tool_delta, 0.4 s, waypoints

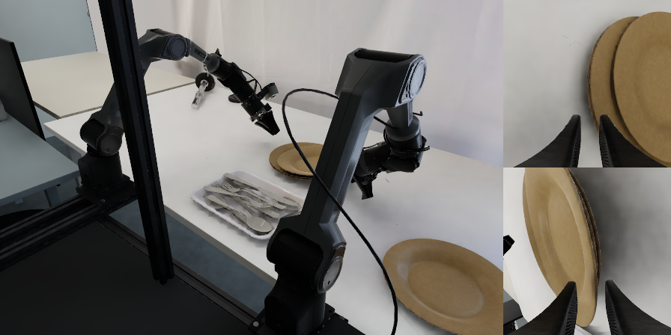R 229 442 767, -35 62 71, 26 79 -56, 22. L 72 439 1023, 66 71 -24, 26 -52 -81, 14. Camera 510, 0 49 87, 100 0 0

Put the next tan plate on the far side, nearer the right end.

R503503516500501502501 L500500500500500500501
